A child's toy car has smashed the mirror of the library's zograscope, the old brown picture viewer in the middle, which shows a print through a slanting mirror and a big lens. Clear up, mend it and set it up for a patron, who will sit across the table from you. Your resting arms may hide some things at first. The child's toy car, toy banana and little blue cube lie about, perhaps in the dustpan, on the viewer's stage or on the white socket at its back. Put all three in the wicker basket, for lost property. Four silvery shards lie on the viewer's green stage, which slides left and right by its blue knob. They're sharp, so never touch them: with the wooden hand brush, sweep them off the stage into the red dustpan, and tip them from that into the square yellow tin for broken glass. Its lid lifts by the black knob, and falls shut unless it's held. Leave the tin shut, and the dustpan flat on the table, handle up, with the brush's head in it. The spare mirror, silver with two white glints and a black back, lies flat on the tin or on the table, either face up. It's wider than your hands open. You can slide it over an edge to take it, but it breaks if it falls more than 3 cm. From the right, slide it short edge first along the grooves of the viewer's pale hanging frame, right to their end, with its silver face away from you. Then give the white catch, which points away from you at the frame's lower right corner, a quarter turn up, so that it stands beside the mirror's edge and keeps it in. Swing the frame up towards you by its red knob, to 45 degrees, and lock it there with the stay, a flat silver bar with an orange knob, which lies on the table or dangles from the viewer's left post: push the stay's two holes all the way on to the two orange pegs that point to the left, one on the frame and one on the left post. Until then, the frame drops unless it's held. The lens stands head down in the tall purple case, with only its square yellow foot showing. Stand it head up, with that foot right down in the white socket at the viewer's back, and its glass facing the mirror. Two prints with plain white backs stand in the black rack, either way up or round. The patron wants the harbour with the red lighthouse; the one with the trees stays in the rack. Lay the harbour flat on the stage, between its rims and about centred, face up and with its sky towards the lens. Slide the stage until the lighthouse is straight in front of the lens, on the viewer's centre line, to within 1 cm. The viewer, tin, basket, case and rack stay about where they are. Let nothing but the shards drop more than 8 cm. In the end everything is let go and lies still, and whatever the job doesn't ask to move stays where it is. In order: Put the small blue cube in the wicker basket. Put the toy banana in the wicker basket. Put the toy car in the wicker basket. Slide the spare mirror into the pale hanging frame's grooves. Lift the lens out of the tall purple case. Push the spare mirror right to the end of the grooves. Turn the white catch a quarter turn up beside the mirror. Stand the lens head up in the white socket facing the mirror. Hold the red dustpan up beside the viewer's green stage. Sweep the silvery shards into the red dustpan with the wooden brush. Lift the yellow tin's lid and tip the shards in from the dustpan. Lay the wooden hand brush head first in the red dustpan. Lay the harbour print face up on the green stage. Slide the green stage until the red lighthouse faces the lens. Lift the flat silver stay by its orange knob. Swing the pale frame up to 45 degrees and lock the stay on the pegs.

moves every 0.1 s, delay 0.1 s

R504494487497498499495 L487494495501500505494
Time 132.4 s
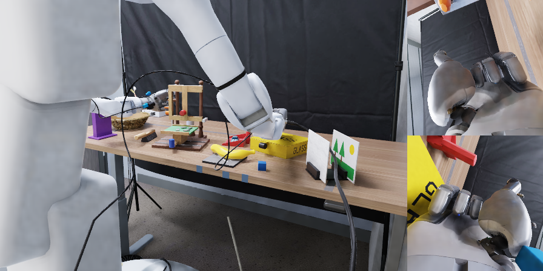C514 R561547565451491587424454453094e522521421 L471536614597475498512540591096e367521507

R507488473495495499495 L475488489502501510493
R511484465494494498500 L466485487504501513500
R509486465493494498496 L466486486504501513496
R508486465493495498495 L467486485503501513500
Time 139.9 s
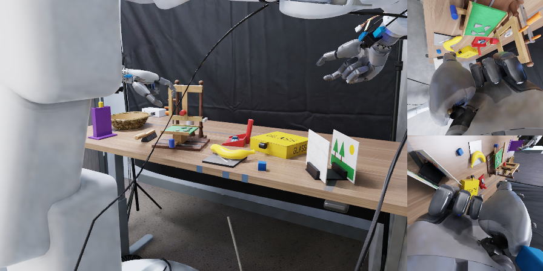C514 R585508477418541539444432453051e540471376 L464537530556583492568461562051e322486496

L524503489504506500500
L525504488504506500500
L528509486505506502500
L533510481505508502500
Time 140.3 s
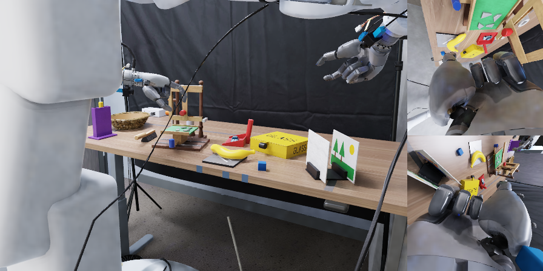C514 R585508477418541539444432453051e540471376 L474540524553585493574458553051e328496499

L524504488504506500500
L524504489504505501500
L528508486505506503500
L533508480504508502500
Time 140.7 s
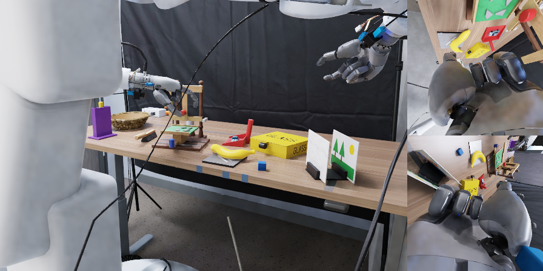C514 R585508477418541539444432453051e540471376 L484544519549587494579458544051e337505501

L524504487503505501500
L524506488503505502500
L528509485504506503500
L533509481505507503500
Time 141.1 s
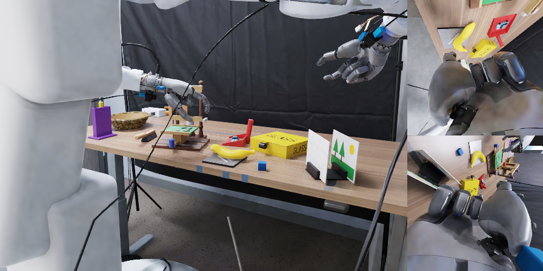C514 R585508477418541539444432453051e540471376 L494547513545589495584459535051e347513503

L524504486503505501500
L524505486503506502500
L527509485504507504500
L533509481505508504500
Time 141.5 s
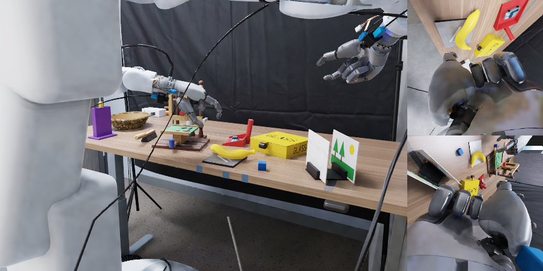C514 R585508477418541539444432453051e540471376 L505552506540591497589462524051e359519505

L524505487503505502500
L524506487503505503500
L527510485504506504500
L533509480504508504500
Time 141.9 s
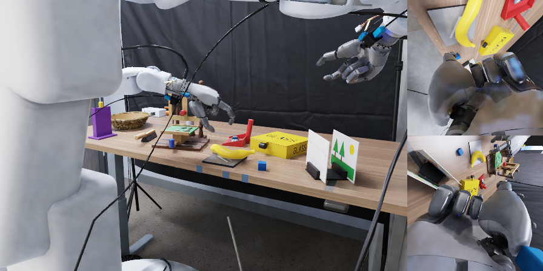C514 R585508477418541539444432453051e540471376 L514554502536593498592464517051e370522507

L523506487503505503500
L523507488503505504500
L527511485503506506500
L533511481504508506500
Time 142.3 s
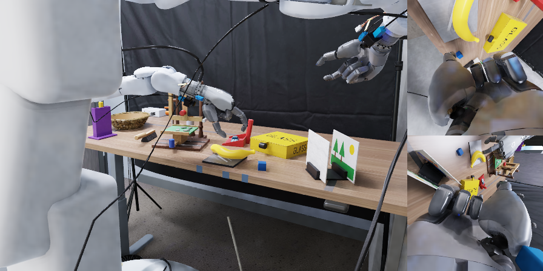C514 R585508477418541539444432453051e540471376 L524558496530595499595470508051e383523509

L524506488503506504500
L522509489503506505500
L524514488502506507500
L526513485502507507500
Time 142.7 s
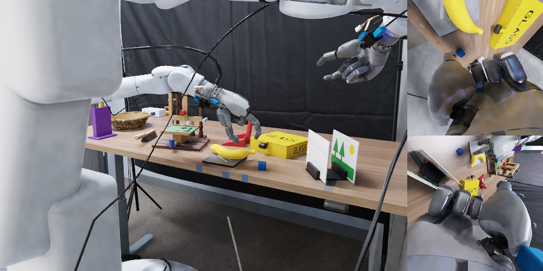C514 R585508477418541539444432453051e540471376 L533562490523597501597477499051e398521511

L522510489502505506500
L516511493501504506500
L511512495500504506500
L509511497501504506500
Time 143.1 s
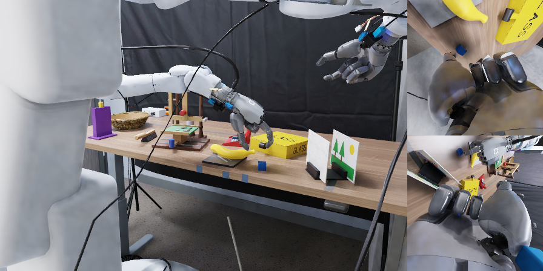C514 R585508477418541539444432453051e540471376 L541567486515599500599485492051e411517511

L507509498501503505500
L506507498500502504500
L504507499500502503500
L504506499500502503500
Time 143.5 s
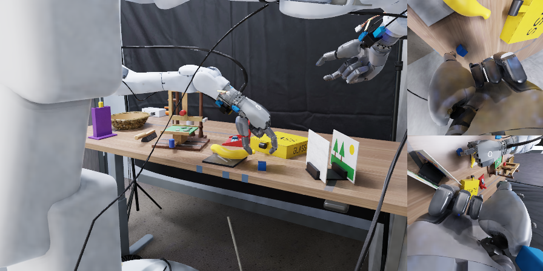C514 R585508477418541539444432453051e540471376 L543571485508600500599492488051e419513511

L505506498500502503500
L505505498500502503500
L503503499
hold
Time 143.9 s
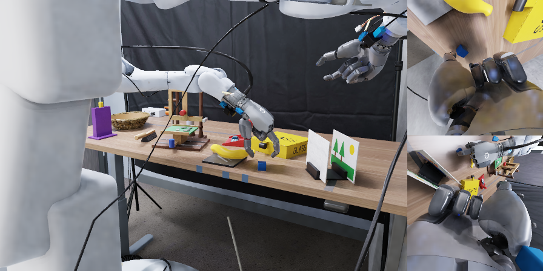C514 R585508477418541539444432453051e540471376 L545573484504600500599496486051e423511511

hold
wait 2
L499508501
L499514502500499500500
L497518502
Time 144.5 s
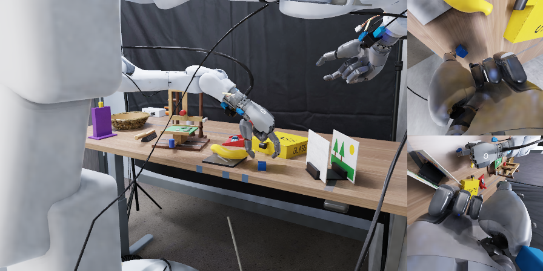C514 R585508477418541539444432453050e540471376 L545574484505600500599495485051e424510511

L497515501
L498512500
L499510501
L500509500
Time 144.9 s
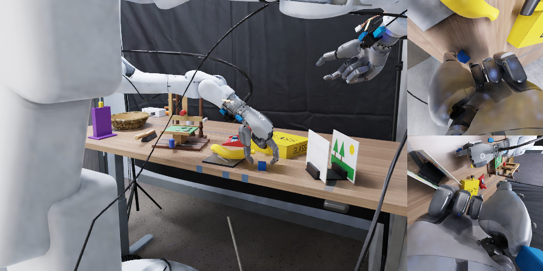C514 R585508477418541539444432453050e540471376 L545579485504600500599496486051e423511510

L500509500
L500509500
L500508500
L499505500500499500460
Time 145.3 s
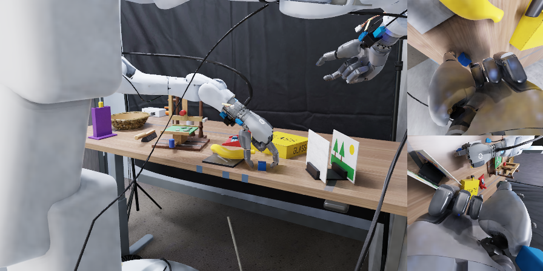C514 R585508477418541539444432453050e540471376 L545582485504600500599496486051e424511510

L499502500500499500460
L499502500500500500477
L500501501500500500482
L500501501501500500482
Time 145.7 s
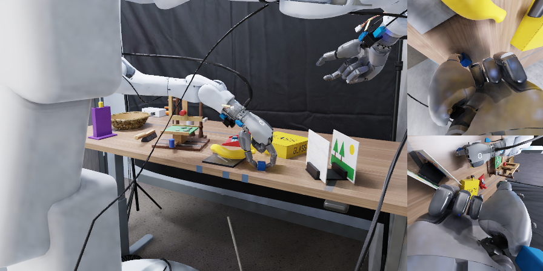C514 R585508477418541539444432453050e540471376 L545583484505600499599495486022e424511509

L499501501501500500482
hold
hold
hold
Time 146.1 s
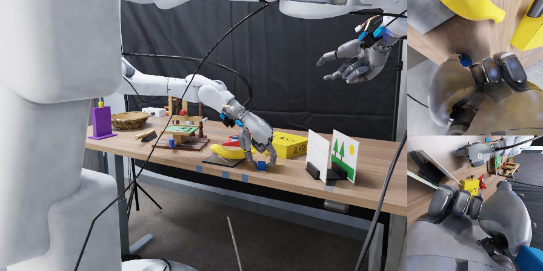C514 R585508477418541539444432453050e540471376 L545583485505600500599495486022e423511510

hold
L495487503
L490474505500498499490
L477464514499496498490
L463464521499495497490
L462474525500495498490
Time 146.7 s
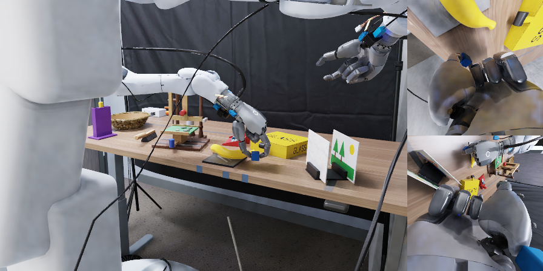C514 R585508477418541539444432453050e540471376 L538573488505600500599495489022e415514513

L467481522500495498490
L471483519499495499490
L480488513499496499490
L480489515500496499490
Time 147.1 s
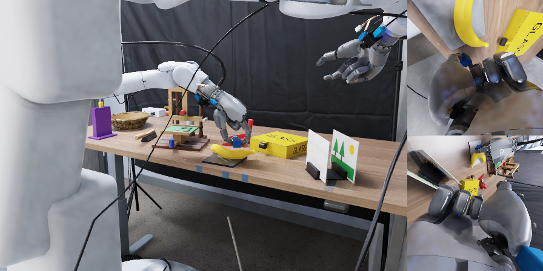C514 R585508477418541539444432453050e540471376 L525566496506600501600494496022e399518516

L475488517500496499490
L471487522500495499490
L480490516500496499490
L479491516500496499490
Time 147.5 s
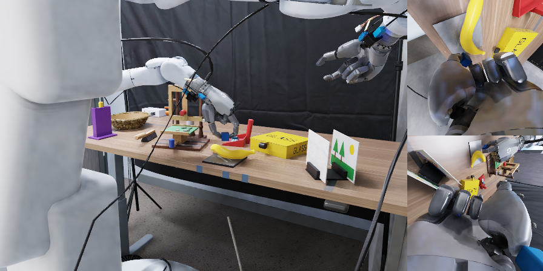C514 R585508477418541539444432453050e540471376 L515562502507600501600493501022e389518517

L475489519500496499490
L471489524501494500490
L480491518500496500490
L480492516500496499490e477493505
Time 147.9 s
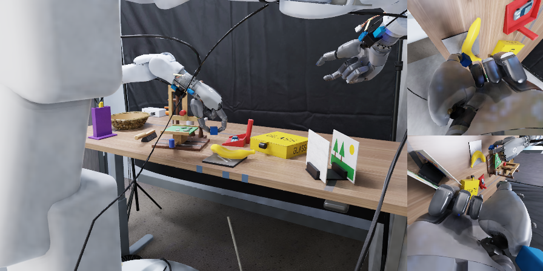C514 R585508477418541539444432453050e540471376 L505559510507600502599493508022e378517518

L476491521500495499490
L471491525501495500490
L480492519501496500490
L480492519500496499490
